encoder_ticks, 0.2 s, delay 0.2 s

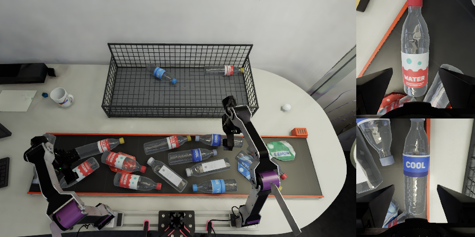R joints 9 111 93 -69 -1 104, 369 -226 131, 2 2 -100, 100 -6 2, 79. L joints 42 89 66 -67 0 94, 198 467 129, 0 0 -100, 78 62 0, 79. Camera 2 2 1048, 45 0 -90, 1 -100 1
2153,3316,3108,1260,2035,3230,79,2521,3066,2799,1286,2052,3121,79

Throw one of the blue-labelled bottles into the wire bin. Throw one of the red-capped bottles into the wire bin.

2149,3322,3090,1281,2028,3231,80,2523,3072,2783,1306,2052,3119,80
